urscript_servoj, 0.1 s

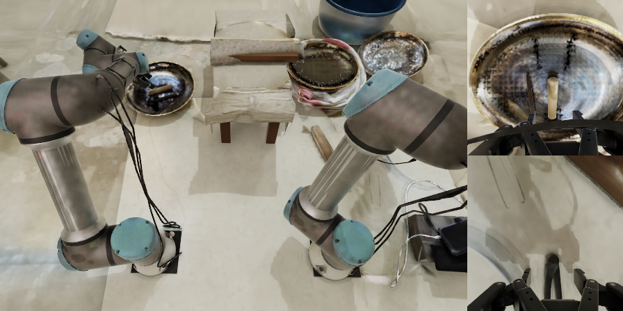R joints 48 -75 122 -137 -90 -12, 443 -526 22, 0 0 -100, 49 87 0, 69. L joints 99 -54 84 -128 -121 75, 711 412 98, 19 -49 -85, 93 38 -1, 61. Camera -175 19 986, 50 2 -87, 2 -100 -1
servoj([0.8350, -1.3117, 2.1266, -2.3862, -1.5746, -0.2144]) # right
rq_move(54) # right
servoj([1.7261, -0.9411, 1.4643, -2.2272, -2.1142, 1.3043]) # left
rq_move(76) # left

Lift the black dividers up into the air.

servoj([0.8365, -1.2983, 2.1337, -2.4067, -1.5746, -0.2138]) # right
rq_move(168) # right
rq_move(77) # left
